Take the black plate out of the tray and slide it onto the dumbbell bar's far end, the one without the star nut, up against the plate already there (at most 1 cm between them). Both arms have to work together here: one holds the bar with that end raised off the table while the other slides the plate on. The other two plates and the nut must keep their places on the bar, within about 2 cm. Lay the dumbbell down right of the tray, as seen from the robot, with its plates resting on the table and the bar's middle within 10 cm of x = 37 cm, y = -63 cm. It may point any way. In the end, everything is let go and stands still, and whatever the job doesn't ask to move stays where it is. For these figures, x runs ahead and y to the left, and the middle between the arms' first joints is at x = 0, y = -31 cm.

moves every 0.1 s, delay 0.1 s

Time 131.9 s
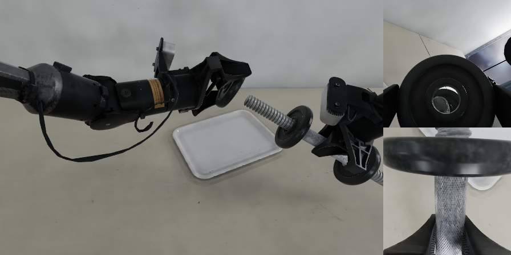C541 R561584328468589531538482591024 L518555343589511545533417455094

L509516490502492491490
L511511490503495494490
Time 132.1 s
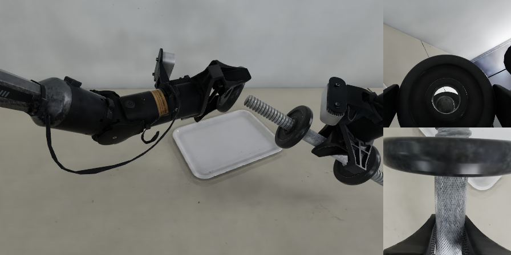C541 R561584328468589531538482591024 L519558342586508550532416457094

L512505491503498496490
L512502492502501498490
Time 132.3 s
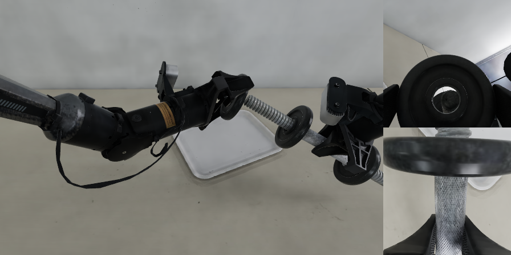C541 R561584328468589531538482591024 L521561341584505554532415458094

L513501492502502498490
L514500492502503498490
